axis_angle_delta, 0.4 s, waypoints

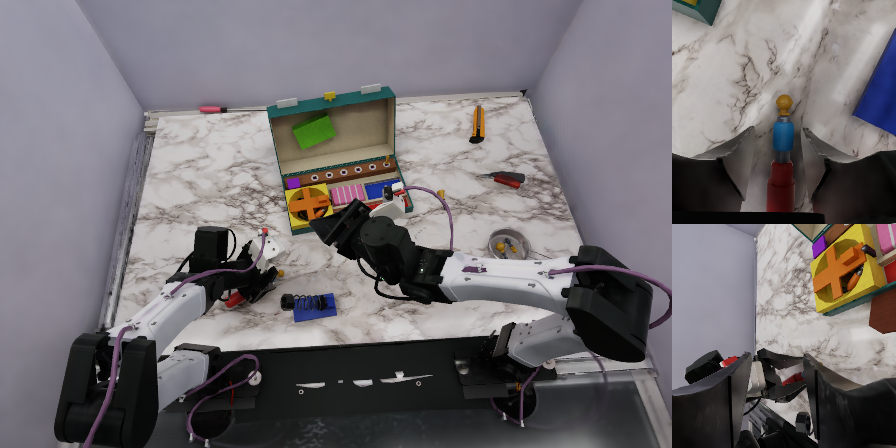R 255 50 182, 80 51 -31, 3 -55 -84, 51. L 219 194 21, 38 -63 -68, -85 -53 0, 45. Camera -127 40 890, 48 -1 -88, -5 -100 -2

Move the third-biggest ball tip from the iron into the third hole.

right position: 0.1 0.4 0.3; rotation: -0.35 -0.62 -0.70 0.7; gripper: 5.2
left position: 0.0 0.0 0.0; gripper: 4.6
